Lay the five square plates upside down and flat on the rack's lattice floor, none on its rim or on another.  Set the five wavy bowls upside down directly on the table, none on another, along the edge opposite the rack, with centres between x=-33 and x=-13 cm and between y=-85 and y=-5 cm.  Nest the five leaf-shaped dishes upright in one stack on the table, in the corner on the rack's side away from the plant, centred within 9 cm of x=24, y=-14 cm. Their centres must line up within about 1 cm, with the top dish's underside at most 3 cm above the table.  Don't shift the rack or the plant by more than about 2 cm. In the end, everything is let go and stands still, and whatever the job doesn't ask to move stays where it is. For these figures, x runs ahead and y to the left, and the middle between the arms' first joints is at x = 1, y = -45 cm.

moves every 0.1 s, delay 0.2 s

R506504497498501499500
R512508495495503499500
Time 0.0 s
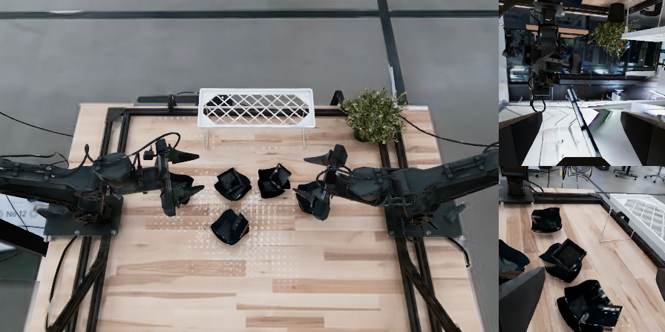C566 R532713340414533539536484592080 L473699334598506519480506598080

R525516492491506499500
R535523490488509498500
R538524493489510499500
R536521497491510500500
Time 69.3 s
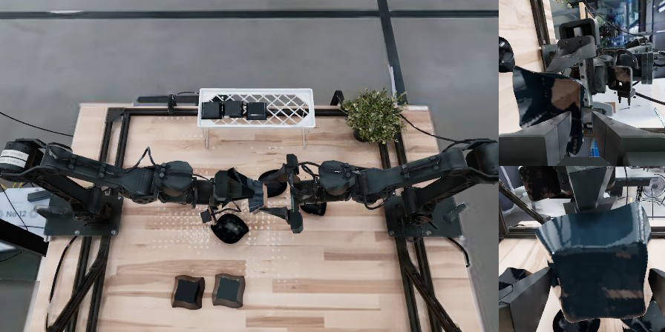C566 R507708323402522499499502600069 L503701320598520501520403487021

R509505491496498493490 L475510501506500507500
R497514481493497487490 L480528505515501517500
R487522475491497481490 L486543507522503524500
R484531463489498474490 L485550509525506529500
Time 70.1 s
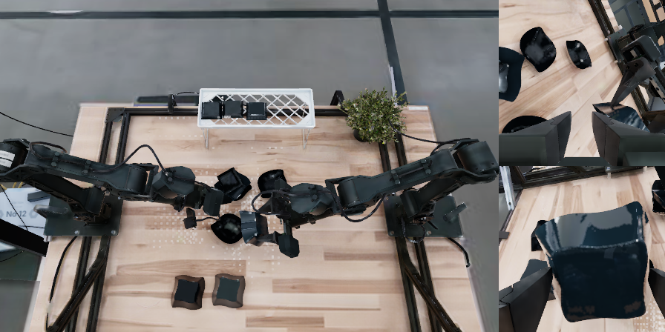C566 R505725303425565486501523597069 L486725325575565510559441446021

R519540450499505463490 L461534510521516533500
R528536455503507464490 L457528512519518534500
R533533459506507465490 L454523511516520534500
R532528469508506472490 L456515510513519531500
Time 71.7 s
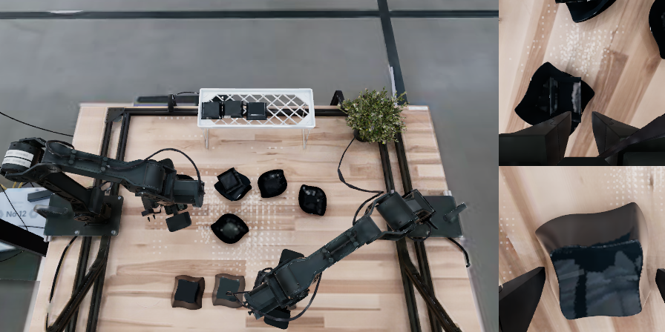C566 R524760272497600499531502595079 L451742334506596526533523408021

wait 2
R500494500
R500487500
R497477501
R495470502499499502500
R484477508498498507500
R475489514496498511500
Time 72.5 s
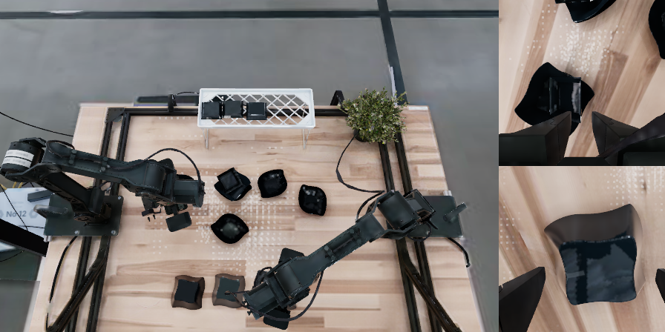C566 R523752272497600498531502595079 L451742334506596526533522408021

R461499524496498517500
R454502531496497521500
R451499539498497524500
R452496544500497525500
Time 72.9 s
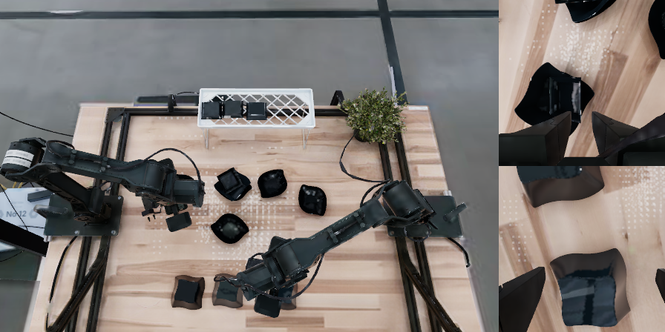C566 R508749281475597492526514595079 L451742334506596526533522408021

R458491549503498526500
R463488552505498526500
R470484555507500525500
R475480557509501525500
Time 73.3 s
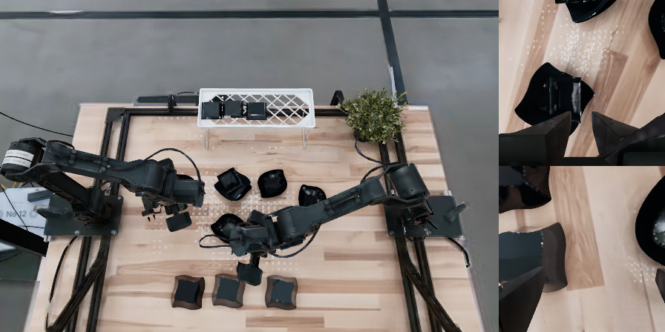C566 R491746300443582493517519597079 L451742334506596526533522408021

R483477555511501524500
R489477554511502522500
R495480545510503517500
R499483537509503513500
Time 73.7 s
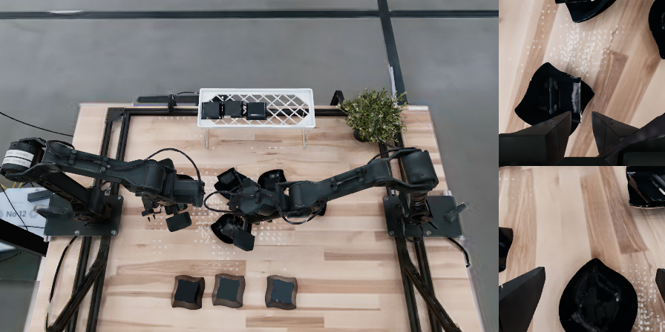C566 R483737323420559504513510599079 L451742334506596526533522408021

R501487524507502509500
R501491517505501506500
R501496508502501503500
R500500503
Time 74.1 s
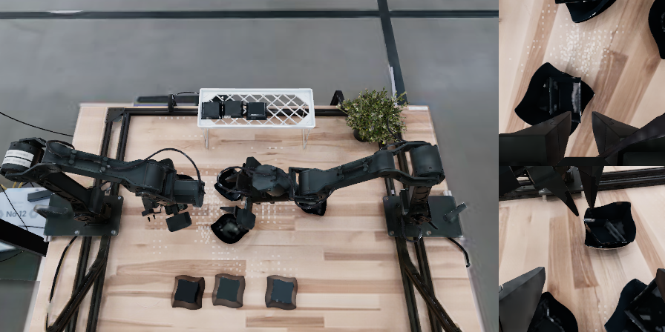C566 R483732334412547512515502599079 L451742334506596526533522408021

hold
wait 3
L501508503
L502515505
L502525508
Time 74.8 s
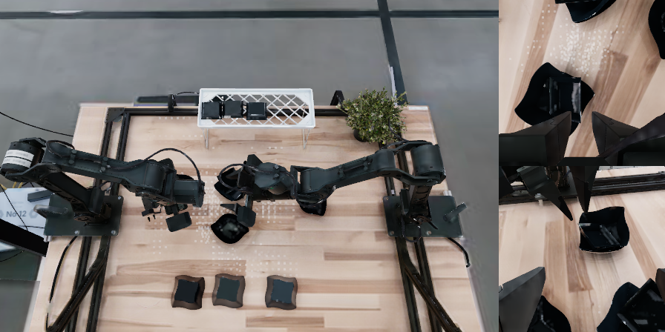C566 R483731335412546513515502599079 L451743334506596526533523408021

L503530509
L502527507
L501519505
L500509502500500500479
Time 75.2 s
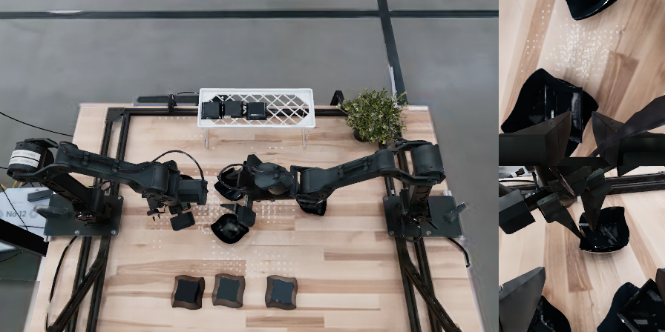C566 R483731335412546513515502599079 L452753337506596526533522408021

L500503501500500501479
L501500500500500500489
hold
hold
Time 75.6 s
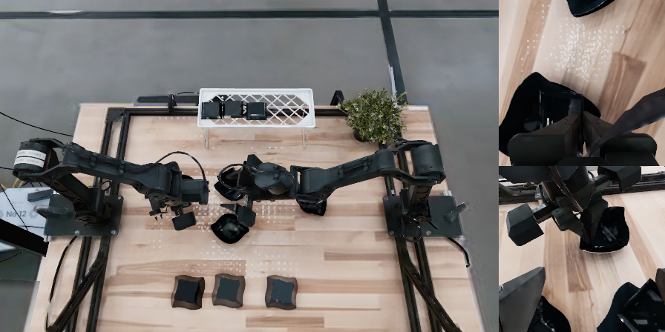C566 R483731335412546513516502599079 L452756338506596526533523408002

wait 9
R505495504500499502500 L500492500
R510490508499498504500 L501485500
R522480516498497509500 L506475500499496495498
R531472520498495513500 L510469501498492490498
R543467521500494517500 L522471502495485480498
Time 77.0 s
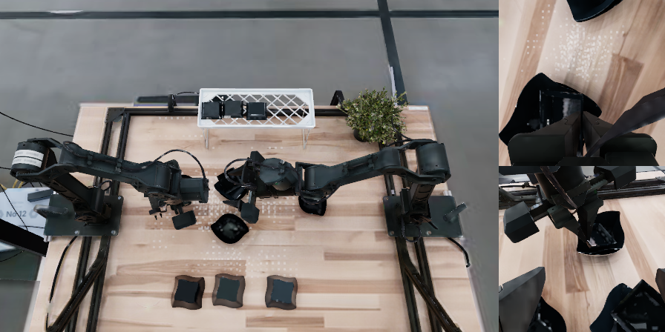C566 R487727338409541510513505599079 L453750338507596526534522408002

R551465520502493518500 L529477504493480474498
R549472513504494516500 L534478505491477470498
R542478507504494513500 L534476506489477468498
R529487502503496509500 L536473507488478467498
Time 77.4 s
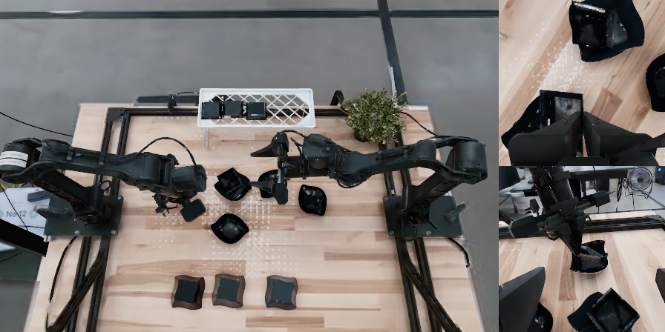C566 R506713346402518503503505600080 L464741339532592523559499420002

R521493501502497506500 L538472507487480467498
R510497499501499503500 L539470508485482467498
R503499500 L538470508483483467498
L537468507482485466498
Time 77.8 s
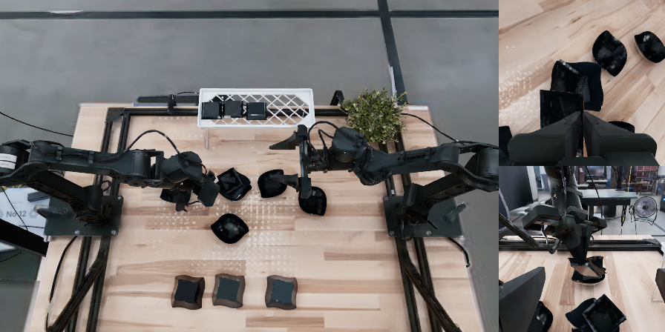C566 R514709346400508499499502600080 L479730341564573523570457443002

L535468507482486466498
L531466507481489466498
L527467507480491467498
L520470506481494470498
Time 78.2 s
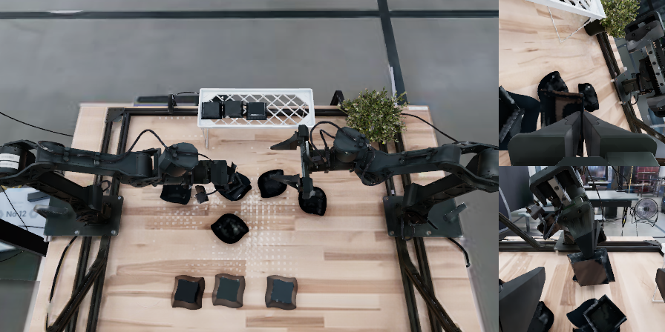C566 R514709346400508499499502600080 L495717344587542525548417472002

L515472505482496472498
L509481503487498480498
L505488502492499487498
L502495502497499494498
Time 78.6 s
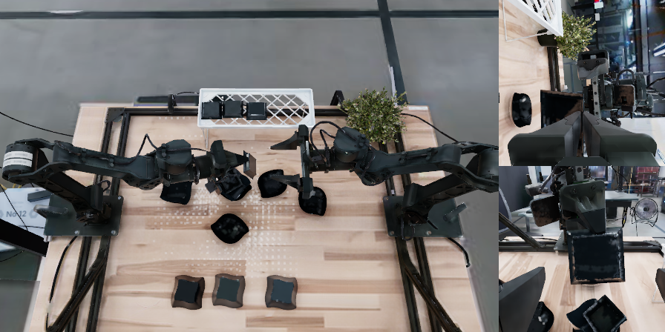C566 R514709346400508499499502600080 L502705346596512525513401497002

hold
hold
hold
hold
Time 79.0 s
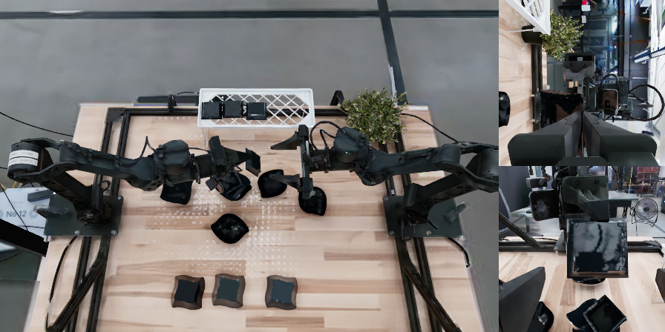C566 R514709346400508499499502600080 L503704346596508525508400499002

R493501500500499500500
R487500501500498500500
R477501501500498501500
R471501501500498501500
R475502499
